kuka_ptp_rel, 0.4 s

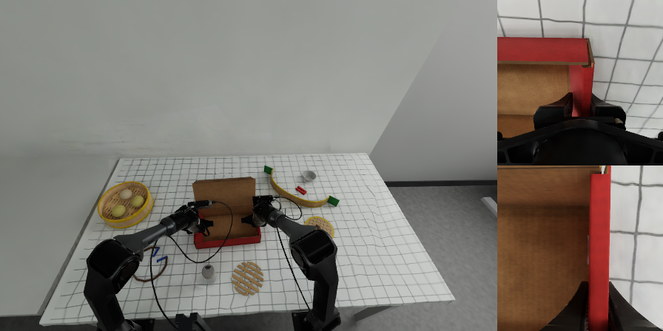R joints 25 109 -69 -10 37 31, 379 -135 34, 30 3 -95, 7 -100 -1, 8. L joints -33 107 -68 14 41 -46, 357 120 38, 29 0 -96, -7 100 -2, 20. Camera -94 -61 910, 68 -4 -73, -4 -100 2

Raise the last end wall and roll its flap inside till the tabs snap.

R: GRIP(0.0)
L: PTP_REL {A1 0.96, A2 -0.70, A3 0.93, A4 -0.29, A5 -0.09, A6 1.23}
L: GRIP(0.0)
